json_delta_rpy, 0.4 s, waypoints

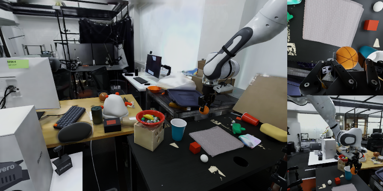R 600 -221 209, 1 2 -100, 15 99 2, 57. Camera 239 595 597, 72 -60 -35, -64 -77 0

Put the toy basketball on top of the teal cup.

{"arm": {"position": {"x": 97.2, "y": 131.2, "z": 4.8}, "rotation": {"roll": -1.4, "pitch": 0.4, "yaw": 0.8}, "grip": 0.19}}
